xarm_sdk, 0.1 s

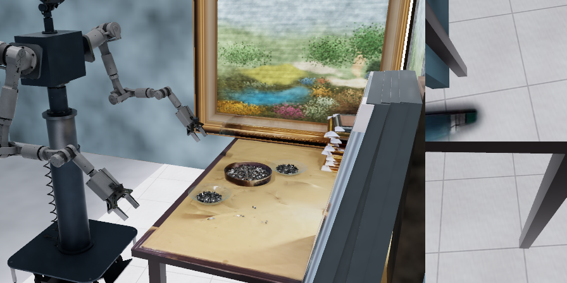R 595 -436 34, 72 1 -69, -1 -100 -3, 80. L 587 411 39, 63 -6 -77, -12 -99 -2, 81. Base. Camera 1311 -1730 847, -28 90 -34, 95 30 0
right.set_servo_cartesian([594.9, -435.8, 33.6, -177.8, -46.4, -2.2])
right.set_gripper_position(848)
left.set_servo_cartesian([587.4, 410.6, 38.7, -178.6, -39.5, -7.8])
left.set_gripper_position(850)
base.move(0.0, 0.0, 0.0)

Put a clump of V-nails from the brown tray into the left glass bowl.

right.set_servo_cartesian([594.8, -434.1, 54.4, -177.4, -46.4, -2.5])
left.set_servo_cartesian([576.4, 380.7, 70.7, -177.5, -29.2, -18.2])
base.move(0.0, 0.0, 0.1)
